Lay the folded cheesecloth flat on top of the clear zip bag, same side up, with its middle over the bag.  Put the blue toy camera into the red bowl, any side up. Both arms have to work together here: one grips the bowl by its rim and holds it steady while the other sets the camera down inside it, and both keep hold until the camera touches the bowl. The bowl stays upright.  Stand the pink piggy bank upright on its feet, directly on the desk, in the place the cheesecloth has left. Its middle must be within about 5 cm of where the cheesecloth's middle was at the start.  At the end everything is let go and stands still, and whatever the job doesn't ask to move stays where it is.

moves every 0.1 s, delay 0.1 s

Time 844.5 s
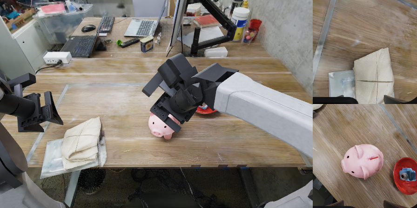C546 R520616344480583552562470572074 L409630345519586546594470518075

hold
hold
hold
hold
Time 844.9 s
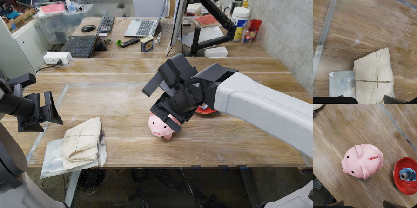C546 R520616344480583552562470572074 L409630345519586546594470518075

hold
hold
hold
hold
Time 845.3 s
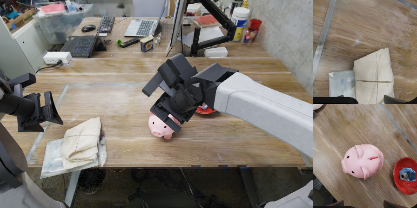C546 R520616343480583552562470572074 L409630345519586546594470518075

hold
hold
hold
hold
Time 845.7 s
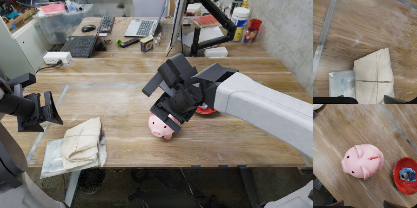C546 R520616343480583552562470572074 L409630345519586546594470518075

done
